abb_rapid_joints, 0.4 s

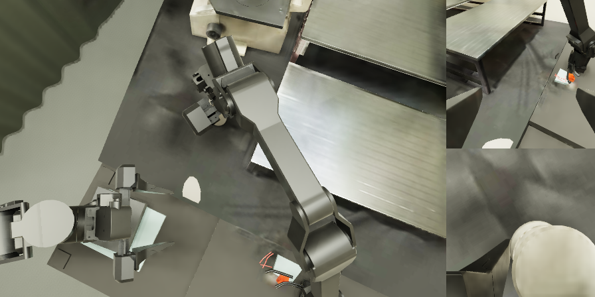R joints 45 127 119 -60 -5 -9, 359 98 134, 21 32 -92, 82 -57 -2, 42. L joints -58 18 37 -44 8 4, 83 97 238, 35 -84 -42, -92 -38 0, 86. Camera 140 9 752, 19 7 -98, 33 -94 0
T_ROB_R: MoveAbsJ [44.7,127.2,119.1,-60.0,-4.6,-9.3], vmax, fine, tool0;
T_ROB_R: g_MoveTo 42.1;
T_ROB_L: MoveAbsJ [-58.1,17.9,37.1,-44.1,8.4,3.8], vmax, fine, tool0;
T_ROB_L: g_MoveTo 85.9;

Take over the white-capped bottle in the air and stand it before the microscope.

T_ROB_R: MoveAbsJ [44.7,127.1,120.4,-61.2,-4.8,-9.5], vmax, fine, tool0;
T_ROB_R: g_MoveTo 0.0;
